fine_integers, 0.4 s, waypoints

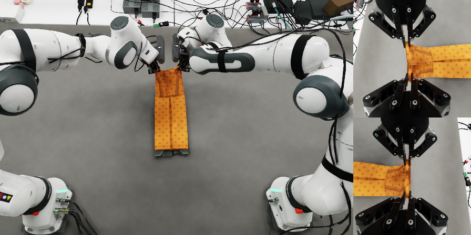R 600 -42 136, 12 32 -94, 99 6 14, 13. L 589 71 132, 11 -33 -94, -99 -3 -11, 13. Camera -49 4 1023, 39 -3 -92, -1 -100 3
59982,-4185,13584,-20156,-21863,-4756,1349,58898,7076,13158,20974,-20730,4724,1258

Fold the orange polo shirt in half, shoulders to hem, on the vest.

50971,-6136,21584,-20739,-22397,-6090,17,49898,7124,21158,21320,-21570,6462,3
